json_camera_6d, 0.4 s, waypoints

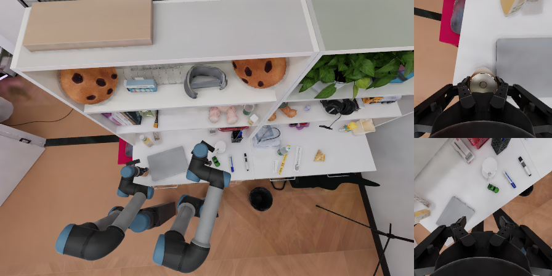R -36 140 1232, -2 28 96, 82 55 -14, 85. L -506 259 1457, -3 17 98, 96 -26 7, 62. Camera 1553, 0 -28 -96
{"right": {"position": [-0.036, 0.140, 1.232], "rotation": [0.568, -0.788, 0.238, 0.823, 0.550, -0.143], "gripper": 0.085}, "left": {"position": [-0.506, 0.259, 1.457], "rotation": [-0.273, -0.948, 0.161, 0.962, -0.265, 0.072], "gripper": 0.062}}

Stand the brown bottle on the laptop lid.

{"right": {"position": [-0.036, 0.141, 1.232], "rotation": [0.568, -0.788, 0.238, 0.823, 0.550, -0.143], "gripper": 0.085}, "left": {"position": [-0.505, 0.251, 1.432], "rotation": [-0.273, -0.949, 0.157, 0.962, -0.265, 0.071], "gripper": 0.022}}
